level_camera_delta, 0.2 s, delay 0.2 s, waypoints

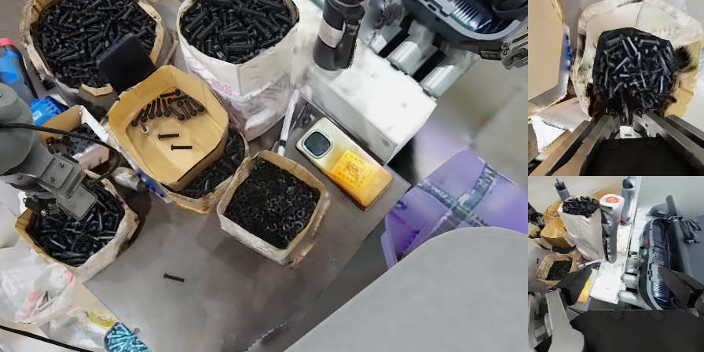R 280 684 435, -69 59 42, 53 2 85, 100. L -299 909 242, 0 100 0, -51 0 -86, 5. Camera 964, 0 95 30, 100 0 0

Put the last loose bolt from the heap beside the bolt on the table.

L499470499500499500495
